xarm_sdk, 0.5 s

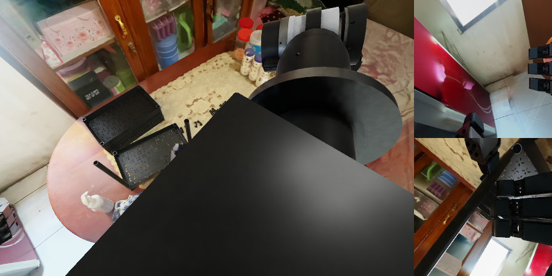R 299 -279 131, 89 -46 -1, -46 -89 -1, 12, tips -111 -70 127, -95 -94 120, -65 -103 118, -43 -121 111. L 606 417 183, 78 53 -33, 52 -84 -14, 114, tips -111 42 144, -161 175 129, -136 197 129, -108 214 122. Base. Head -52 62. Camera 19 -49 875, 29 -37 -89, -79 -62 0
right.set_servo_cartesian([298.7, -278.7, 130.9, -132.2, -88.9, -75.1])
right.set_gripper_position(86)
right.move_thumb(-111.5, -69.9, 127.1)
right.move_index(-95.3, -93.7, 120.0)
right.move_middle(-64.9, -103.1, 118.0)
right.move_ring(-42.8, -121.3, 111.5)
left.set_servo_cartesian([606.4, 417.1, 183.0, -156.7, -69.0, 9.7])
left.set_gripper_position(850)
left.move_thumb(-111.4, 41.5, 144.1)
left.move_index(-161.5, 175.0, 129.5)
left.move_middle(-135.9, 196.8, 129.5)
left.move_ring(-108.4, 214.4, 121.7)
base.move(0.0, 0.0, 0.0)
head.move(-52.2, 62.0)

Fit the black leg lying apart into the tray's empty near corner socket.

right.set_servo_cartesian([299.4, -277.1, 126.7, -141.9, -89.0, -65.3])
right.set_gripper_position(83)
right.move_thumb(-111.9, -69.5, 127.4)
right.move_index(-95.4, -93.9, 120.4)
right.move_middle(-65.0, -103.2, 118.0)
right.move_ring(-42.8, -121.4, 111.5)
left.set_servo_cartesian([606.3, 417.1, 182.9, -156.4, -68.9, 9.5])
left.move_thumb(-111.5, 41.4, 144.1)
left.move_middle(-136.1, 197.0, 129.3)
left.move_ring(-108.6, 214.6, 121.6)
